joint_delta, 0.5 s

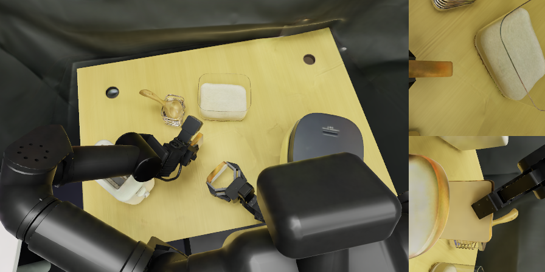R joints 14 -21 57 -91 -2 -13 -23, 256 79 93, 79 57 -22, 58 -81 1, 94. L joints 75 130 30 -126 95 9 26, 350 149 153, 35 -35 -87, -71 -71 0, 14. Camera 97 151 1060, 30 -5 -95, -18 -98 0

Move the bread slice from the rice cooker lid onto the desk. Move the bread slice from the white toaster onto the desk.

R478531503595500445508499 L500500500500500500500498
